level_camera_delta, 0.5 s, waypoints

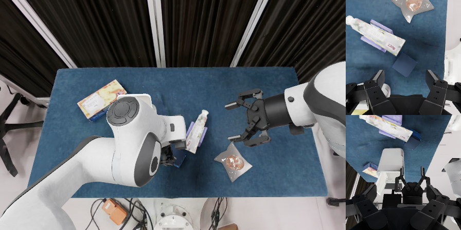R 156 528 189, -72 69 2, -1 1 -100, 85. L -7 673 153, 28 96 0, 8 -3 -100, 69. Camera 864, 0 93 37, 100 0 0

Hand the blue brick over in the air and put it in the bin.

R517498497499495497501 L514540485486427521516
